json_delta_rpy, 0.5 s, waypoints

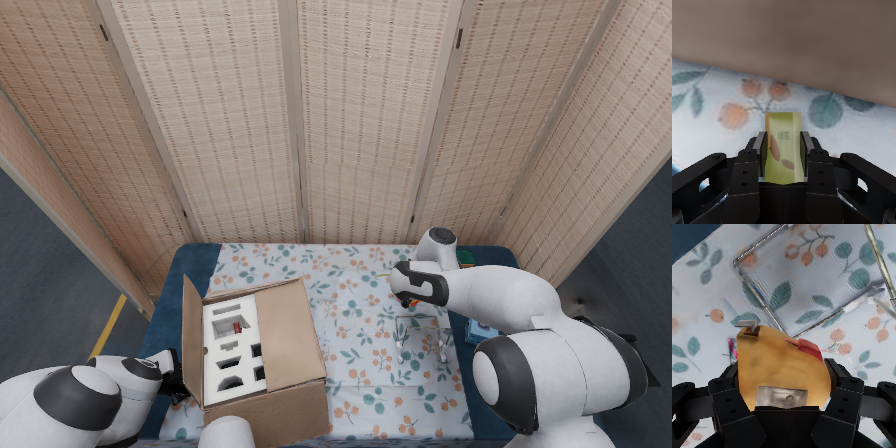R 531 -179 157, 5 7 -100, -84 55 0, 63. L 287 494 26, 21 -42 -88, -88 -48 2, 28. Camera -50 63 1132, 68 0 -74, 2 -100 1

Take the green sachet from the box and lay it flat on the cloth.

{"right": {"grip": 0.59}, "left": {"position": {"x": -0.7, "y": 0.2, "z": 0.0}, "rotation": {"roll": 0.0, "pitch": 0.0, "yaw": 0.1}, "grip": 0.58}}
